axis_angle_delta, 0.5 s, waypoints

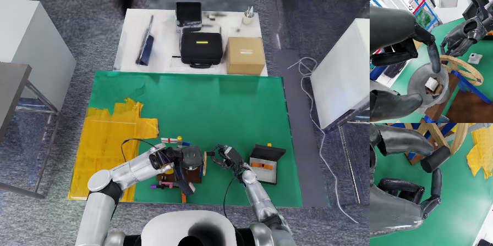R 445 -138 147, 8 97 -21, 99 -10 -9, 20, tips 66 134 62, 40 128 141, 26 99 68, 2 107 71, -20 113 68. L 366 -28 228, 8 -2 -100, 6 100 -1, 36, tips 53 -123 94, 5 -134 149, -8 -97 68, -29 -99 69, -49 -98 67. Camera 79 14 1326, 41 -2 -91, -3 -100 1

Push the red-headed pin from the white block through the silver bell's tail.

right position: 0.0 0.0 0.0; gripper: 0.0; thumb: 0.0 0.0 0.0; index: 0.0 0.0 0.0
left position: -0.8 6.3 3.1; rotation: -0.25 -0.97 -0.05 7.3; gripper: 3.3; thumb: 0.0 0.0 0.0
